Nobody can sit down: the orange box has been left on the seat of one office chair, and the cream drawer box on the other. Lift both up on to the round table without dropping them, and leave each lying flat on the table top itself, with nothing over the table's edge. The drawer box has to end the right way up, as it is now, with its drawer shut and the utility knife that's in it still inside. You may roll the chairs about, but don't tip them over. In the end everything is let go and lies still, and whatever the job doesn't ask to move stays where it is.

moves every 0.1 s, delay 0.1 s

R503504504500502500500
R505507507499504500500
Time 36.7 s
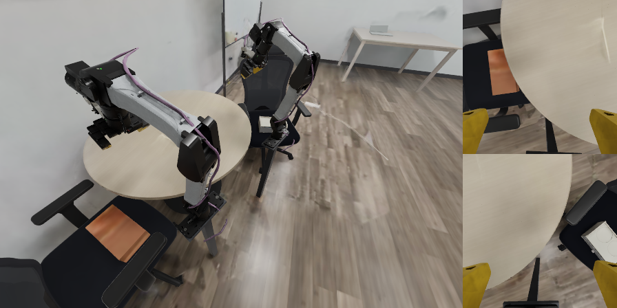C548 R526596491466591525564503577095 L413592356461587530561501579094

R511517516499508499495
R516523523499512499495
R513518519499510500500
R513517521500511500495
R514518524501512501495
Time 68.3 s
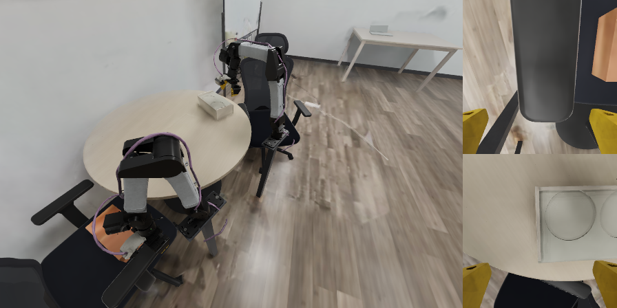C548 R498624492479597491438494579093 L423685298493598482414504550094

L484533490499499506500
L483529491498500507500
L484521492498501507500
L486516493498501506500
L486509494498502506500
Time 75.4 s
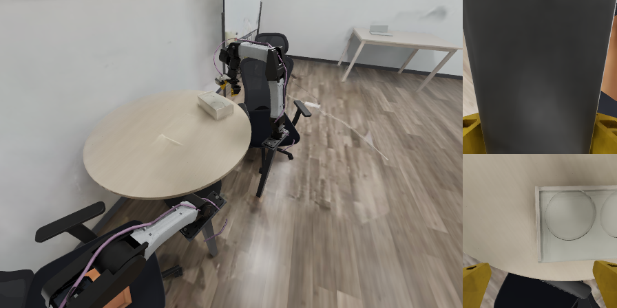C548 R498624492480597491438494579094 L408699219484598489443500582070

L499504493499502503490
L499504493499502503490
L499504494499502502490
L499504495499502502490
L499504495499501503490
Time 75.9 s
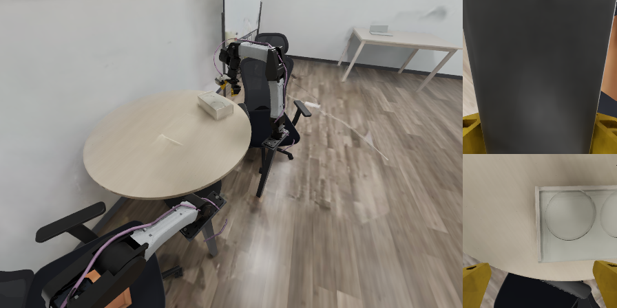C548 R498624492480597491438494579094 L409699219484598490444500583070

L499504496499501503490
L499504496499501502490
L499504496499501502490
L499504496499501502490
L499504496499501502490
L499504496499501502490
L499504496499501502490
L499504496499501502490
L500502499499501501514
L502500503500500500500
L502500503500499500521
L499499507502499500511
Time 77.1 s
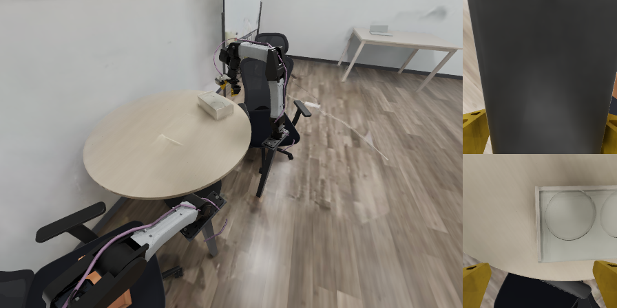C548 R498624492480597491438494579094 L410700217485598488444502583085

L498498508502500501506
L495498510503500502500
L494498510503500502500
L494498510503500502500
L494493509503500502500
L494489508
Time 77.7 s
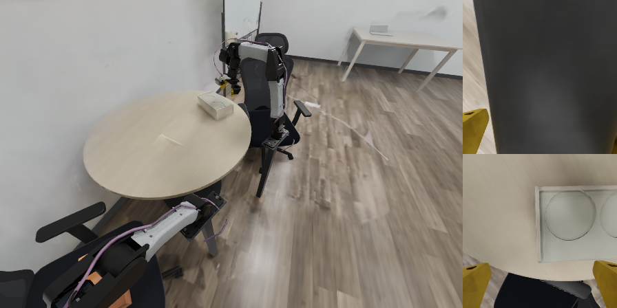C548 R498624492480597491438494579094 L411701217486598487444503583093

L494477506
L494466505501499503500
L491450511499498503500
L488436514497497504500
L481434526496496505500
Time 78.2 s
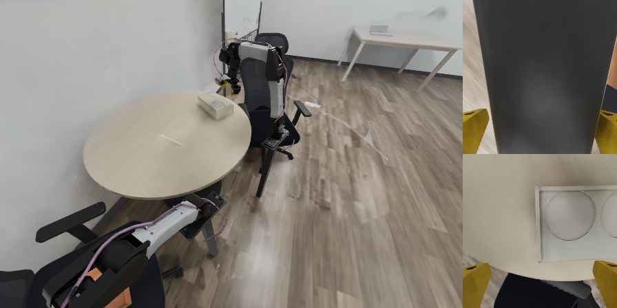C548 R498624492480597491438494579094 L412696220487599489443501582093

L475439535495496505500
L473456542496497504500
L472470542497498504500
L473478538496498504500
L481482522496497504500
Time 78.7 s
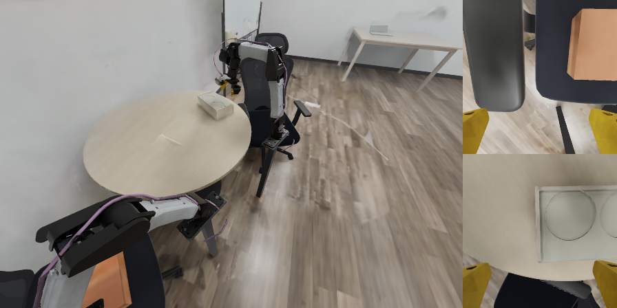C548 R498624492480597491438494579094 L405681236484598487443502582093

L478484519495497505500
L474485520494498507500
L471488528494499507500
L473487522494500506500
L471489520494500507500
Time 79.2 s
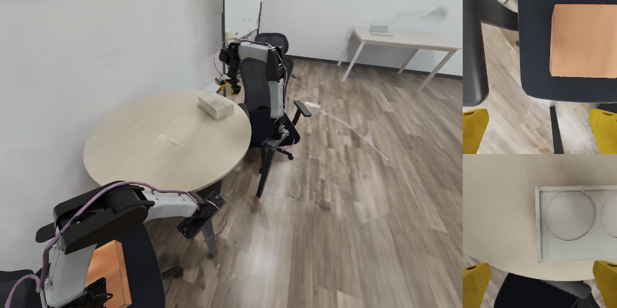C548 R498624492480597491438494579094 L399682248483598486443502582093

L470492519494499508500
L470497525494499508500
L474494519495499508500
L472497519495499508500
L471501518495498509500
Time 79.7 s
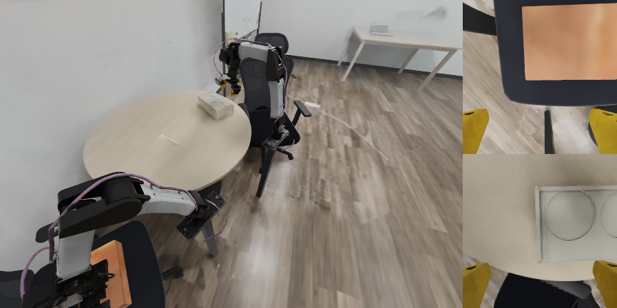C548 R498624492480597491438494579094 L391685260479597484446502584093

L471506520495498509500
L476506519496498507500
L480510516497498506500
L484511511498497505500
L486512511498497504500
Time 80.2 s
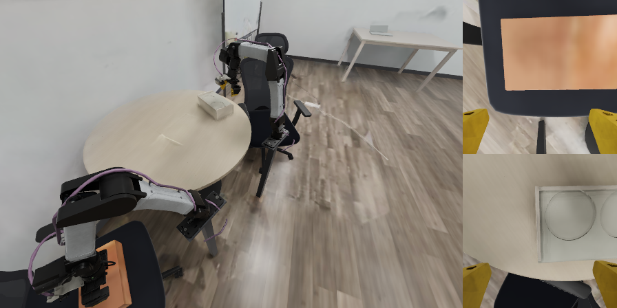C548 R498624492480597491438494579094 L383688267473594481446501584093

L487510511499498504500
L488508510499498504500
L490505507499498503500
L492505506499499503500
L492505506
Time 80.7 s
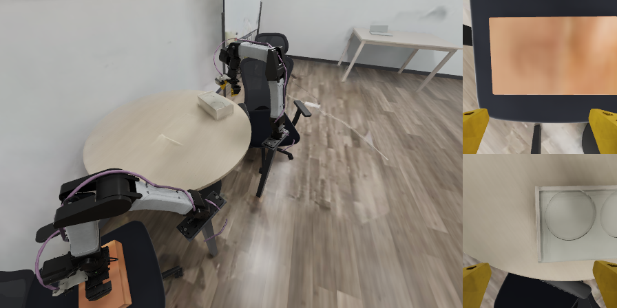C548 R498624492480597491438494579094 L381692270470593480445500583093

L493506507
L493507508
L493505507499499502500
L494503505
L496501503
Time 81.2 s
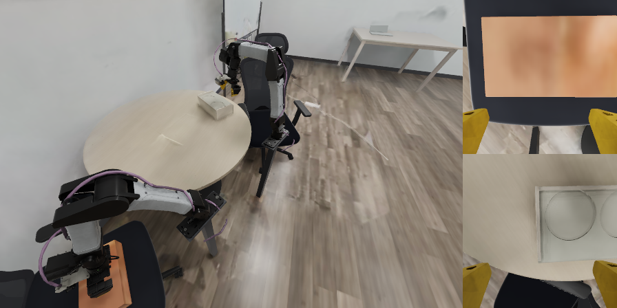C548 R498624492480597491438494579094 L379694272469593480445500583093

L496500502
L497501502
L498501502
L499501502
hold
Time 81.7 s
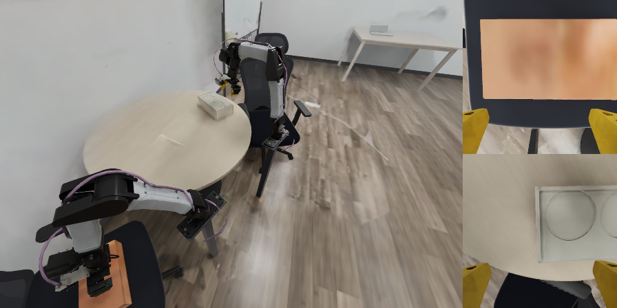C548 R498624492480597491438494579094 L378694273468592479444500583093

hold
hold
hold
L495502498
L490504495
L477507489499500501500
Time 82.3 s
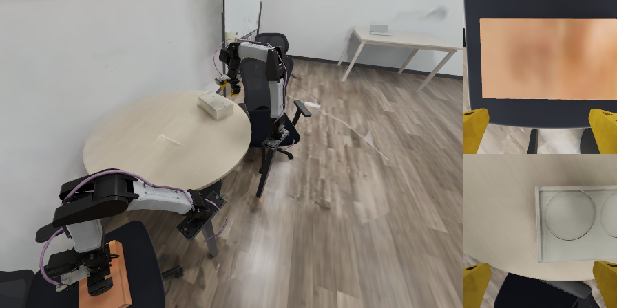C548 R498624492480597491438494579094 L379695273469593479444500583093

L464507483498500503500
L469503486498500503500
L470505486
L470508485499500502500
L464511483
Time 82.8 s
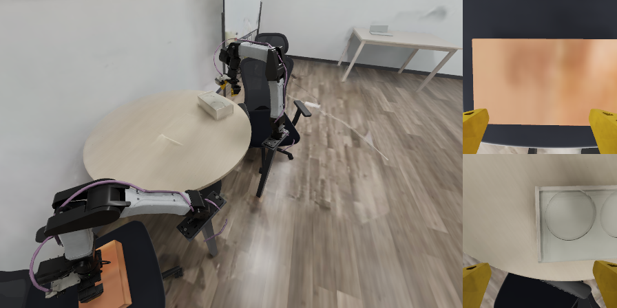C548 R498624492480597491438494579094 L368699268466591477444500583093

L463513482499500502500
L464513482499500501500
L468511484499501501500
L469513485499501501500
L470516485499501501500
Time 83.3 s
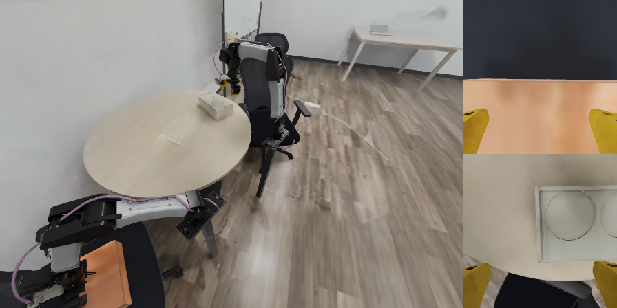C548 R498624492480597491438494579094 L353706261463590476444499583093

L475513488
L476518488
L477522488499501500500
L481516490
L490520495
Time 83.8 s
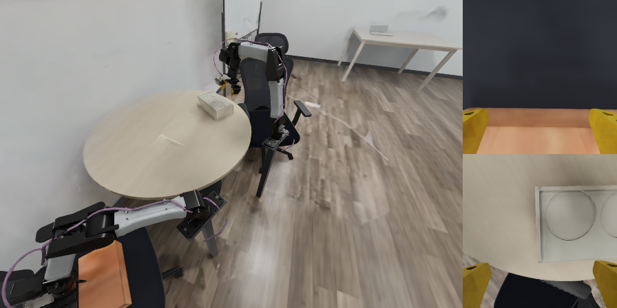C548 R498624492480597491438494579094 L342714256460588474444499583093

L494522497
L496521499499500501500
L504520503
L516512508499498500500
L522505510499496501500
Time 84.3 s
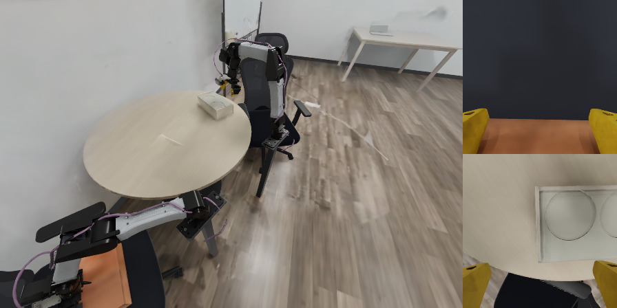C548 R498624492480597491438494579094 L342723255461588473444500583093

L536504514501493499500
L547505518503491497500
L551505519504489496500
L554506518504488496500
L541507514504490495500
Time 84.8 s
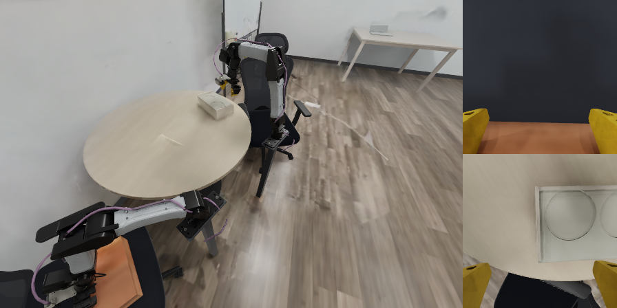C548 R498624492480597491438494579094 L353722259459585467437500578093

L541507514504490495500
L545507515505489495500
L542507515505491494500
L543507514505490494500
L542506513505490495500
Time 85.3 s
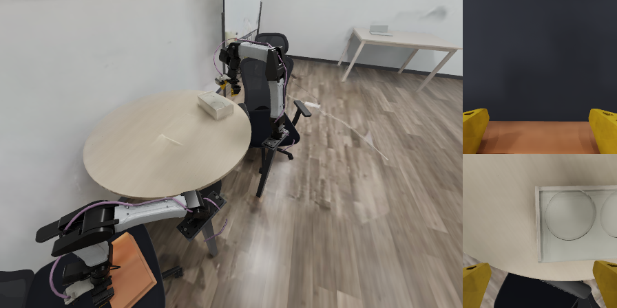C548 R498624492480597491438494579094 L365722262462584462429499570093

L543502512506490495500
L537497508508491495500
L526487503512494497500
L518478500515497499500
L517466499520499503500
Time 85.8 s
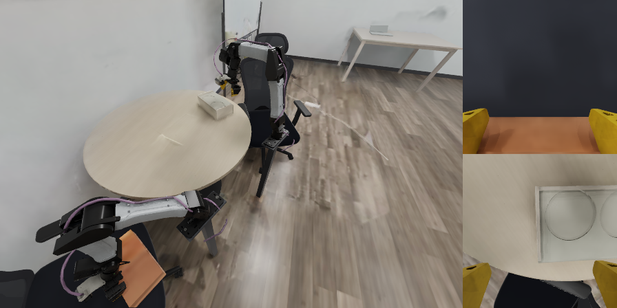C548 R498624492480597491438494579094 L375721265466587464422496563093

L516456499523500507500
L517450503525500513500
L517448506525500516500
L523456511525500518500
L526463514525500519500
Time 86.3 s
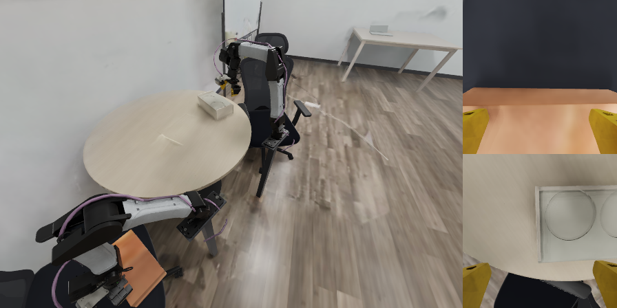C548 R498624492480597491438494579094 L386708264460591485420474555093

L516473512518501516500
L516475510516500518500
L516473508515498521500
L510474506511499519500
L514476501510497521500
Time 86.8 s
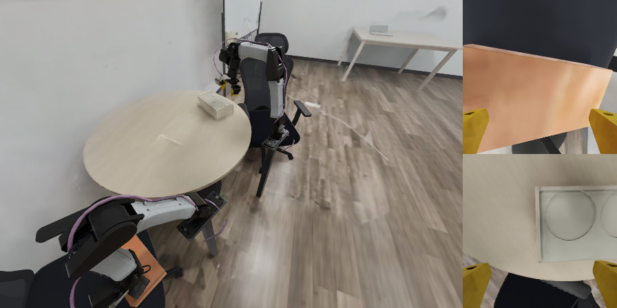C548 R498624492480597491438494579094 L401704270449586505422451539093

L514476500509496525500
L522480504510494528500
L528484503511492529500
L525489504509491530500
L524492506507492530500
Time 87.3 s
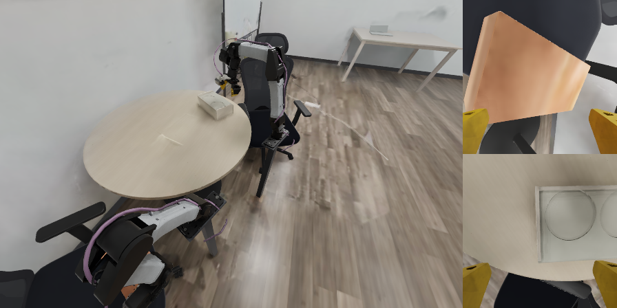C548 R498624492480597491438494579094 L414702271430571508431430517093

L523493505504491531500
L522493501501490531500
L521495500498489531500
L521496500495489531500
L520502500493488530500
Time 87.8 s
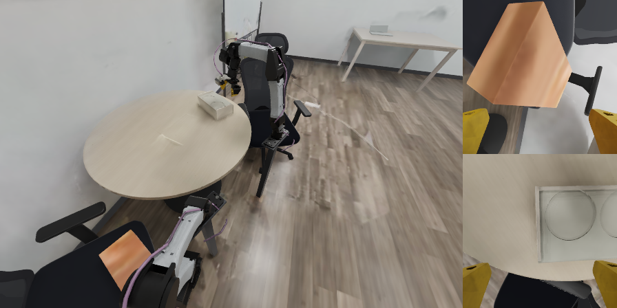C548 R498624492480597491438494579094 L428707275413549498451413494093

L521506497491488529500
L517513496489490524500
L513515497489492520500
L508513499490496515500
L504511501492498512500
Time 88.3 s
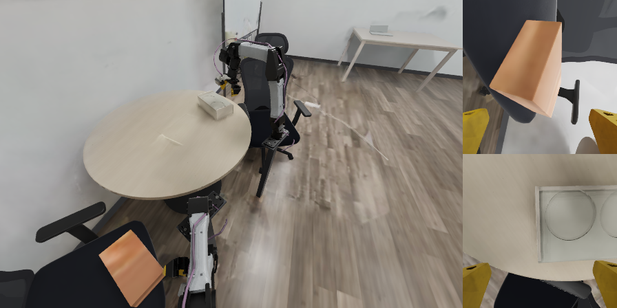C548 R498624492480597491438494579094 L437719276406527479475404488093

L502508499492500509500
L501508500494500508500
L501506501496500508500
L501503501497500507500
L501499500497500507500
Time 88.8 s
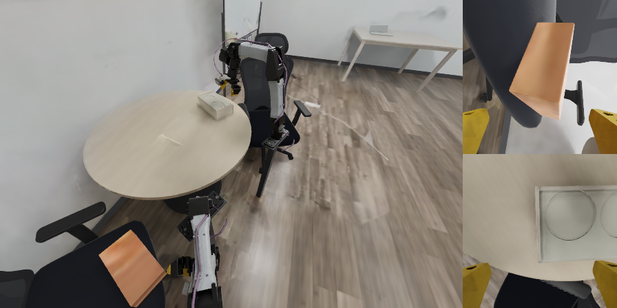C548 R498624492480597491438494579094 L438726276406523476478403493093

L499497501498501507500
L499498501498501507500
L498499501498502506500
L497500500499502506500
L497498500499502506500
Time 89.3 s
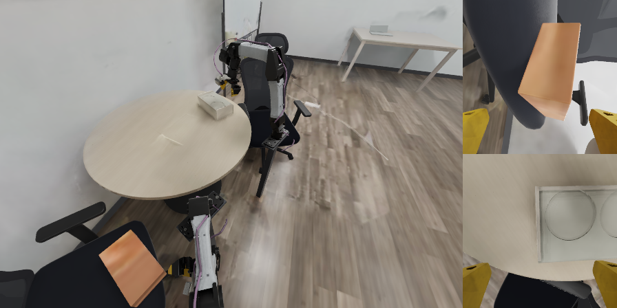C548 R498624492480597491438494579094 L438729276405522476479402494093

L498496501499502506500
L498493501499502506500
L498492500498502506500
L499491500498502506500
L499491500498502506500
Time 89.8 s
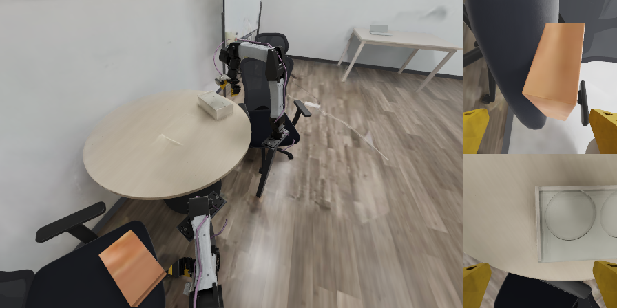C548 R498624492480597491438494579094 L438731277405522476479402494093

L499492500499501505500
L499493497499501504500
L500495496498500502500
L501497496
L501499496
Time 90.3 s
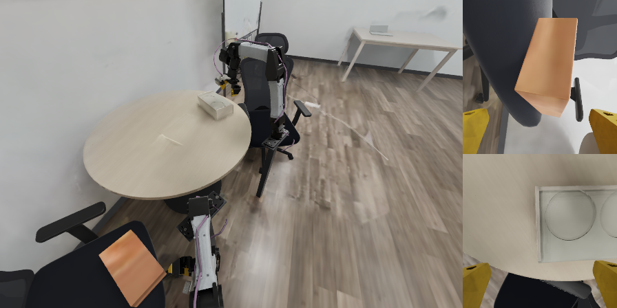C548 R498624492480597491438494579094 L437729278404517478484401494093

L501500496
L501500497
L501500497
L500500498
hold
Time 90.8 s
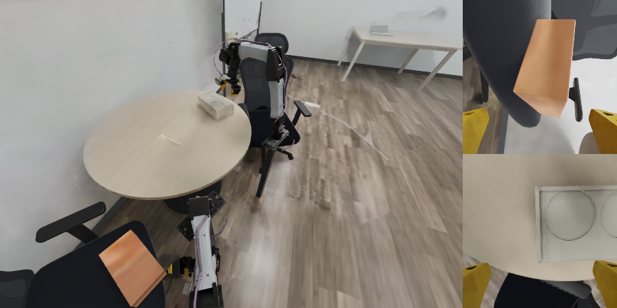C548 R498624492480597491438494579094 L437729277404516477484401495093

hold
hold
L500501502
L500501502
L500501502
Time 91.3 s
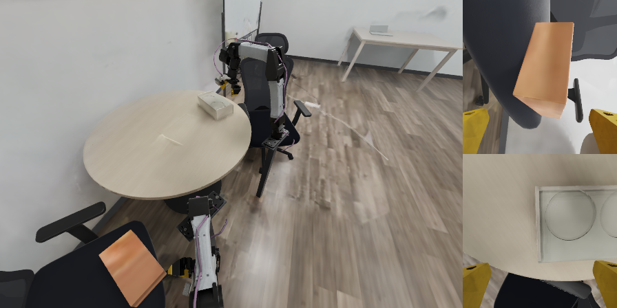C548 R498624492480597491438494579094 L437728276404516477484401496093

L500501502
L498502503501502500500
L496502503501503500500
L490503503500507500500
L486504501499510500500
L480505501499514500500
L476505500500516500500
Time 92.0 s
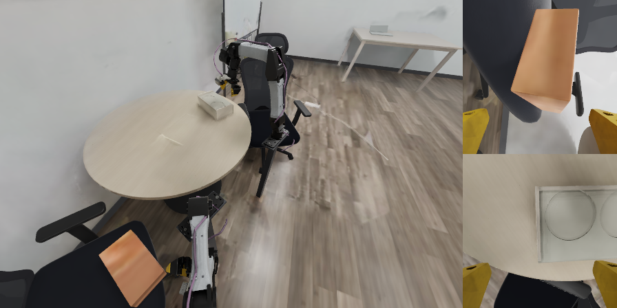C548 R498624492480597491438494579094 L434729278402516485484401496093

L473503498500518500500
L471501495501518500500
L473500494501516499500
L474500495502514499500
L479500497503511499500
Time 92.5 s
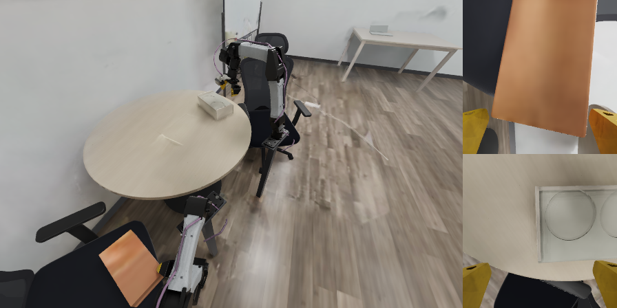C548 R498624492480597491438494579094 L423730279402516510484401503093

L483501498503508499500
L489501498503505499500
L493500497502503499500
L496500495501501499462
L497499494500500499462
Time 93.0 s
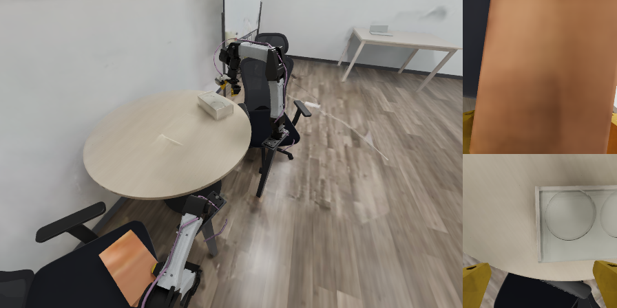C548 R498624492480597491438494579094 L417731280403516520484401502086

L498499494499500500477
L498498494499500500482
L498498494498500500482
L498498494498500500482
L497494494
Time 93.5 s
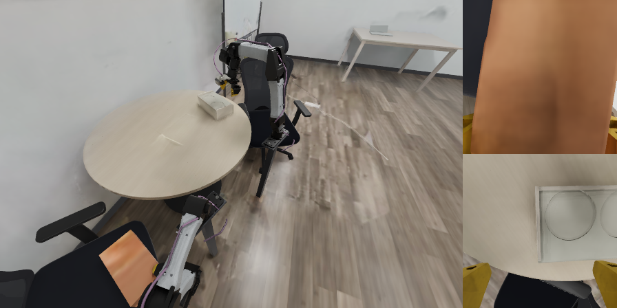C548 R498624492480597491438494579094 L417731280403516520483401500074

L498489494
L497477495498501501490
L497466496
L493452497499503502490
L491441499499505503484
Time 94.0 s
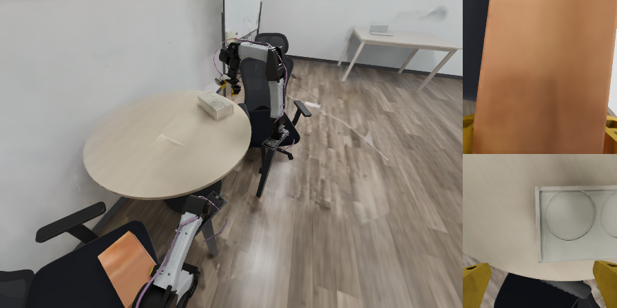C548 R498624492480597491438494579094 L416725277404520520480402501071

L486434501500507505485
L484432502501509506485
L484441505503509506490
L485448507505509505490
L489462509505507505490
